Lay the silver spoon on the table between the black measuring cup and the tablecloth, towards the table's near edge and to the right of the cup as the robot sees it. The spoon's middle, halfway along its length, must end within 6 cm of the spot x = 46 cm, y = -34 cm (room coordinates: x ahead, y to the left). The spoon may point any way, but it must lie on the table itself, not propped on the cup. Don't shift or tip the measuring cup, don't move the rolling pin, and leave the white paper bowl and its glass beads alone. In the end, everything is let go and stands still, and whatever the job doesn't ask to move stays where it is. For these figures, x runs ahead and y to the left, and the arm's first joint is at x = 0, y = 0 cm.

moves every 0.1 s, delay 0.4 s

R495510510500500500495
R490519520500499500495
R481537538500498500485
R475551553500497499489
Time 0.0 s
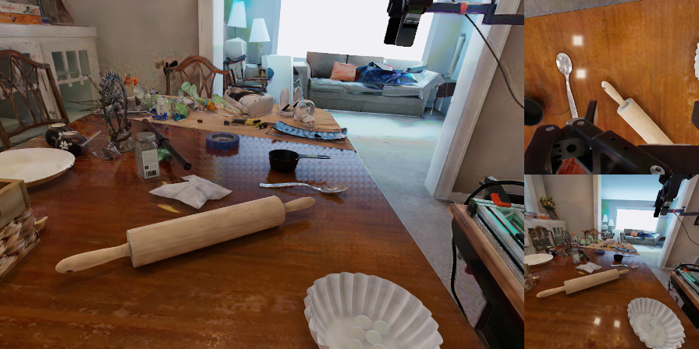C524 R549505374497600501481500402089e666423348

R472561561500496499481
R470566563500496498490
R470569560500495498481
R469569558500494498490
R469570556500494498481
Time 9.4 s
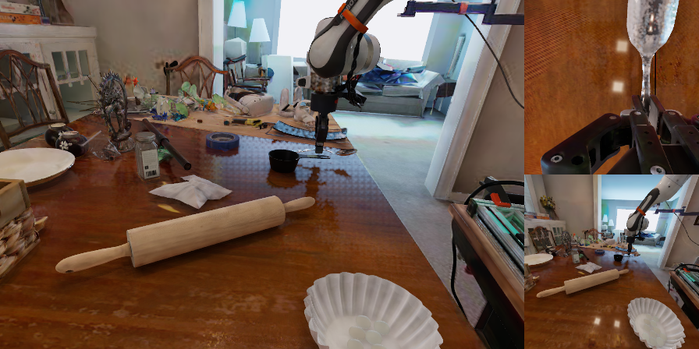C524 R546580468504600499488499401012e598442391

R491510506501498504521
R492510506500498504521
R492510505500498504511
R494509505500498503500
R496507504
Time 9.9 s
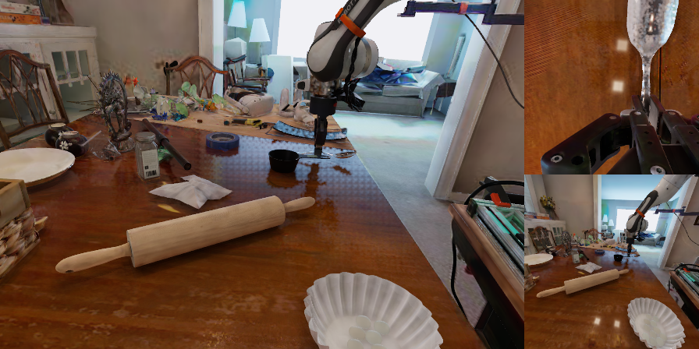C524 R546582469504600499488499401021e597444392

R498504503
hold
hold
R500498499
R500498498
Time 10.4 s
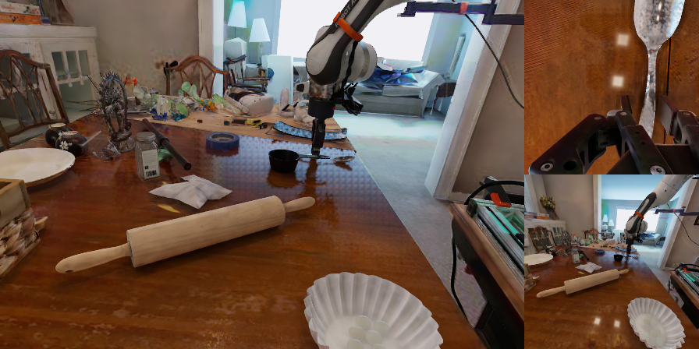C524 R544584470501600499490499401032e596445393

R501498498
R501484498500501500512
R501470498500501500512
R501447498500501500540
R504428496499501499540
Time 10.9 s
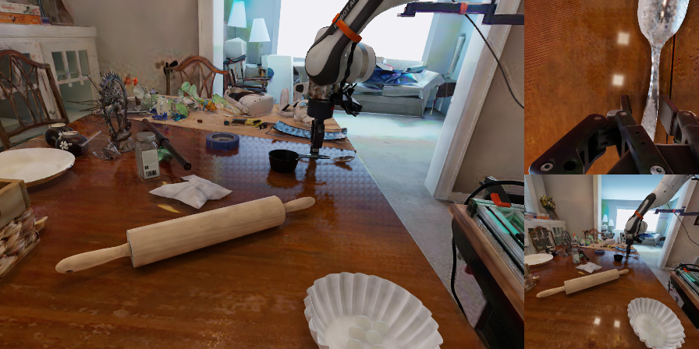C524 R544584471500600499490499400033e597444393

R507428494499501498540
R510435493499501497535
R511459492499501496525
R511479492499502496516
R511494492499502495506
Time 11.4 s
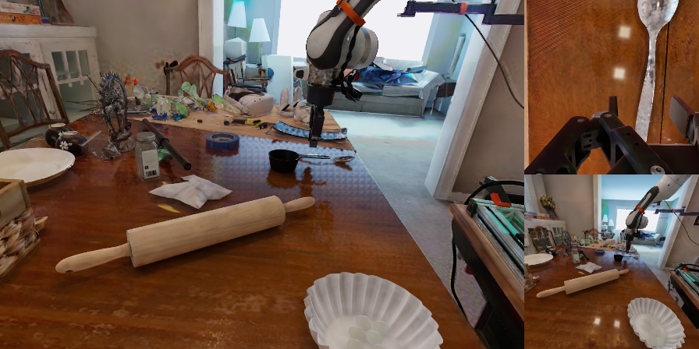C524 R541567472497600500491499400069e601440390

R511500493499502495500
R511500493500502495500
R511500494500502495500
R509499494500502496500
R506498495
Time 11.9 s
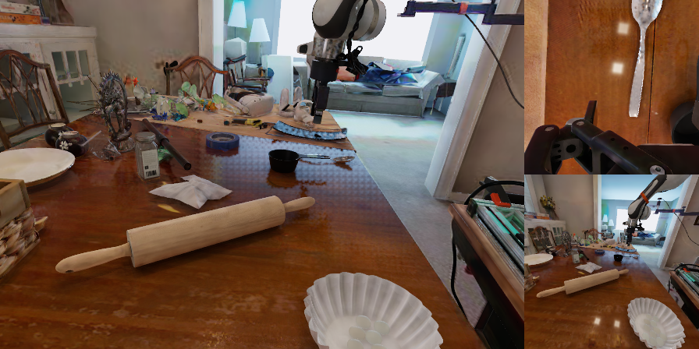C524 R541559472496600499492499400089e605435387

R504497497
R503497498
R502497499
R501498499
hold
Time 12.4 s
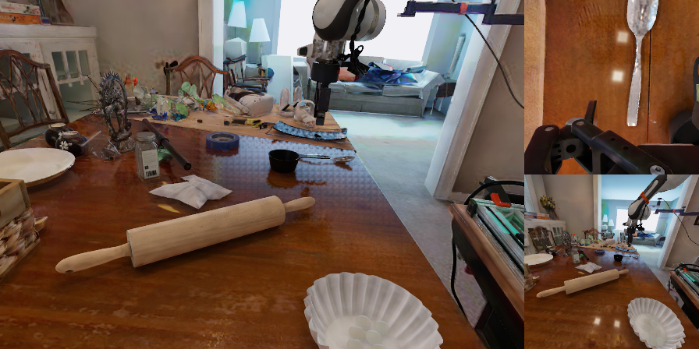C524 R544560471501600499490499401089e605435386

hold
hold
hold
hold
hold
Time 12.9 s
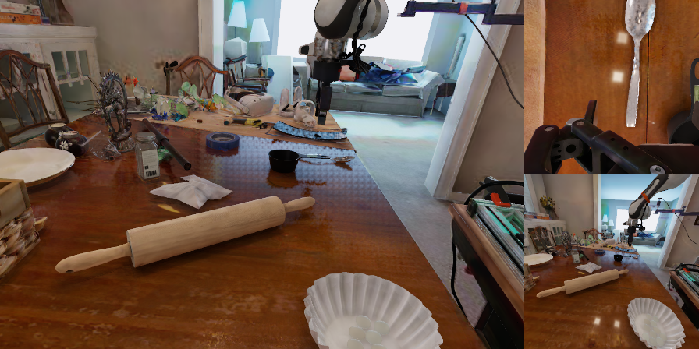C524 R544559470500600499490499401089e605434385

hold
hold
hold
hold
hold
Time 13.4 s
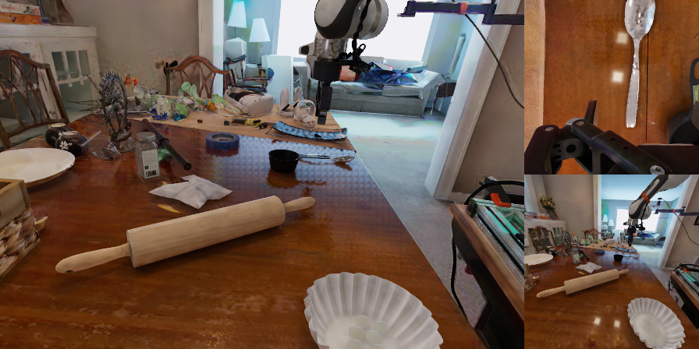C524 R544559470500600499490499401089e605434385

hold
hold
hold
hold
hold
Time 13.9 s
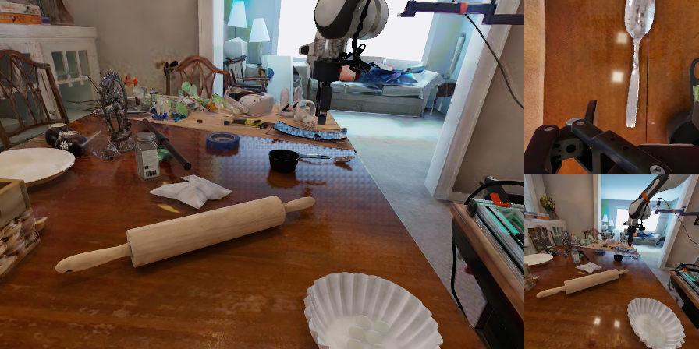C524 R544559470500600499490499401089e605434385

hold
hold
hold
hold
hold
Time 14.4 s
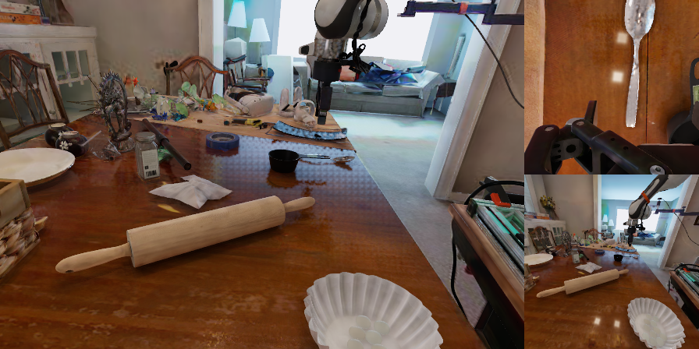C524 R544559470500600499490499401089e605434385

done
